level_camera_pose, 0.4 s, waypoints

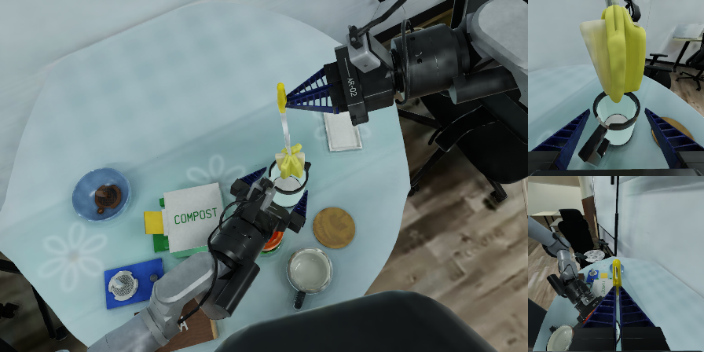R 39 487 327, -95 28 -11, -14 -9 99, 7. L 45 758 299, 51 26 82, 85 0 -53, 103. Camera 867, 0 92 38, 100 0 0
R510622332405528489486491599007 L511689325551526582585500447103

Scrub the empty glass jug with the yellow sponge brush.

R510634331405528488485491599000 L513691329551526582585500447075
